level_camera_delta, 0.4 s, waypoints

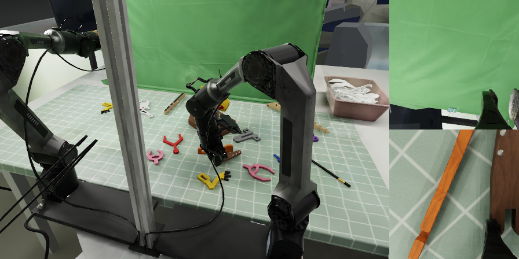R 67 506 623, 22 97 13, 47 1 -88, 27. L -267 194 923, 28 11 96, 22 96 -17, 19. Camera 531, 0 54 84, 100 0 0

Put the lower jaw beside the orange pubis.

R502502499499500499473 L426541479469466464502
